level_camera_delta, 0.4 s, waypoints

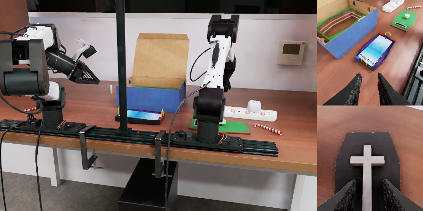R 271 350 1297, -13 71 69, 98 0 19, 33. L -218 209 926, 78 53 34, 39 1 -92, 21. Camera 367, 0 31 95, 100 -1 0

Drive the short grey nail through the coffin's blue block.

R500497503500500500495 L500500499501501500501
